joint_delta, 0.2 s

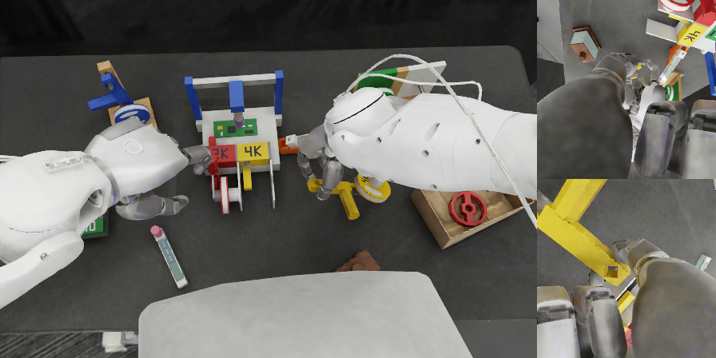R joints 110 -16 -56 84 -50 19 -9, 436 -65 97, -41 -5 -91, -89 -20 41, 19, tips -38 -80 197, -36 -106 195, -16 -72 106, 1 -77 95, 21 -84 84. L joints 86 -77 -4 128 -97 18 -7, 379 133 268, 14 -19 -97, 88 -42 21, 34, tips -46 74 198, -44 117 198, -17 71 106, 1 78 96, 18 81 87. Camera 158 26 840, 37 0 -93, -1 -100 0

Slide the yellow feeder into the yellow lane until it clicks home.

R479472532439646589509483t500500500i500500500l500500500 L536647518494522603430501t500500500i500499500r500500500
